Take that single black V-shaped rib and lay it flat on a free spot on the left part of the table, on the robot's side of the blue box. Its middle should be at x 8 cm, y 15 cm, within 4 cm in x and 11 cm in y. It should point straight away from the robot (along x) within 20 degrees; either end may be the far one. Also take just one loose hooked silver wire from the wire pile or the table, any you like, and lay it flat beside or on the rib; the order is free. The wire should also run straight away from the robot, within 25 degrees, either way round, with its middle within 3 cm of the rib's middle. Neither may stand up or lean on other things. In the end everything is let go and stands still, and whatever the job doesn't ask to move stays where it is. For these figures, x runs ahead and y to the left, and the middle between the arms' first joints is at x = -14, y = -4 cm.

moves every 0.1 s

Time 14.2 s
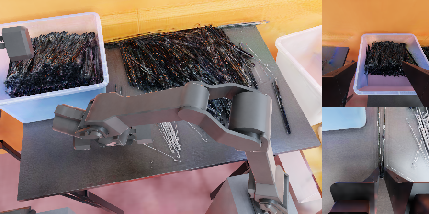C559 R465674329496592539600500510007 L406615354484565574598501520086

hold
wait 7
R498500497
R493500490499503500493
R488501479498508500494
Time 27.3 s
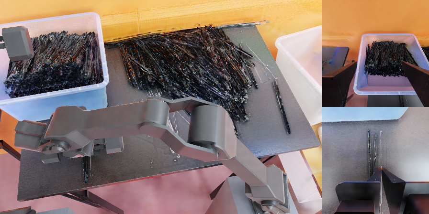C559 R447676323493592539599501517000 L406615354484565574598501520086

R501508502
R501507501
R500504501
R500504500
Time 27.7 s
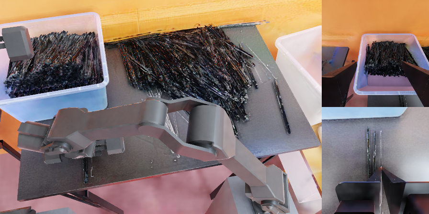C559 R447678323493592539599501516000 L406615354484565574598501520086

R500505500
R501504500
R501503500
R501502500500500499514
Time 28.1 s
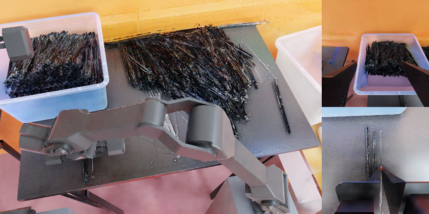C559 R447679323493592538599500516001 L406615354484565574598501520086

R500500500500500500510
R500499500500500500508
R501499500500500500494
R500495499
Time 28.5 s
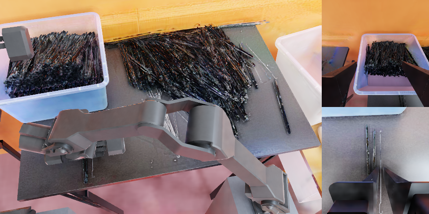C559 R447679323493592538599500516008 L406615354484565574598501520086

R500492499
R500491499500500500525
R500492499500500500525
R500496500500500500514
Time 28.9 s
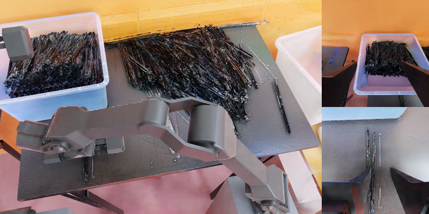C559 R447676323494592538599500517035 L406615354484565574598501520086

hold
hold
hold
R500488496
R502466490
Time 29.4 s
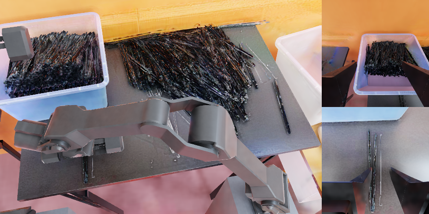C559 R447673322493592538599500517034 L406615354484565574598501520086

R503459489
R503476493
R501495499
hold
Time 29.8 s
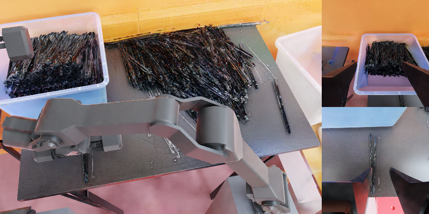C559 R448664319493592538599500517034 L406615354484565574598501520086

hold
hold
hold
hold
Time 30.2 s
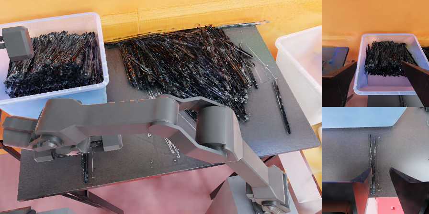C559 R448664319493592538599500517034 L406615354484565574598501520086

hold
hold
hold
hold
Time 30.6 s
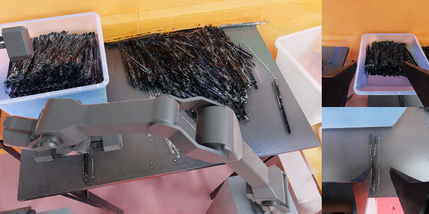C559 R448664319493592538599500517034 L406615354484565574598501520086

hold
hold
hold
hold
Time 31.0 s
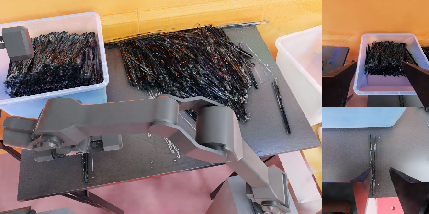C559 R448664319493592538599500517034 L406615354484565574598501520086

done
